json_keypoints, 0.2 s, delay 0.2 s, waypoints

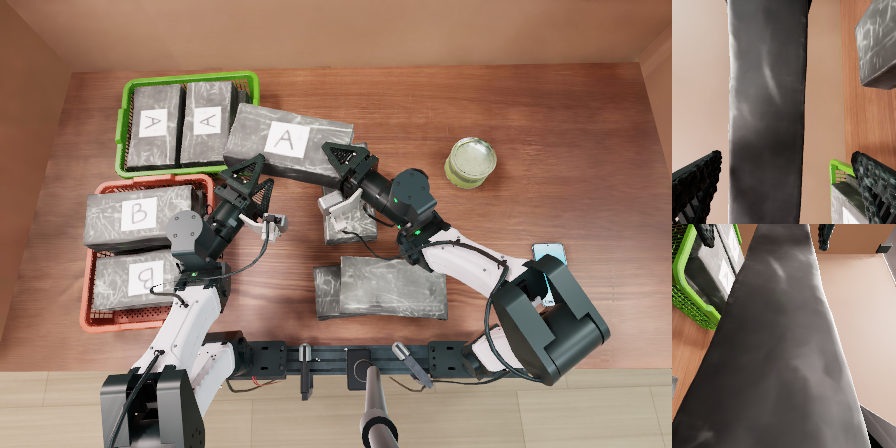R 360 51 255, 64 77 -1, 0 1 100, 48. L 332 175 241, 84 -54 -3, -4 -1 -100, 88. Camera 15 26 913, 31 2 -95, 0 -100 -2
{"right": {"points": [283.4, -41.0, 256.0, 360.3, 50.7, 221.1, 360.2, 51.6, 288.7]}, "left": {"points": [231.1, 240.2, 244.7, 329.7, 174.9, 187.0, 334.1, 175.6, 295.1]}}

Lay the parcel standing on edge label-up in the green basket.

{"right": {"points": [283.4, -40.8, 255.5, 360.3, 51.1, 242.3, 360.3, 51.4, 266.3]}, "left": {"points": [250.8, 228.4, 256.2, 352.1, 164.7, 201.5, 353.3, 165.5, 309.6]}}
